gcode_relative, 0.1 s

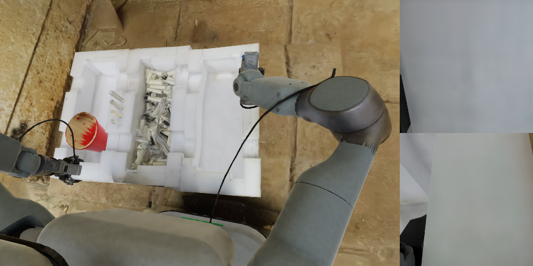R 672 -124 188, 62 3 -79, 4 -100 -1, 55. L 151 572 183, -1 1 -100, -100 -6 1, 77. Camera 163 -175 1110, 22 24 -95, 14 -97 -21

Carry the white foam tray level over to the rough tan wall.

T1 G91 G1 X-4.3 Y16.2 Z-0.2 A0.1 B0.1 C-0.2 S15.2
T2 G91 G1 X-0.8 Y19.3 Z0.1 A0.1 B-0.1 C-0.4 S36.7
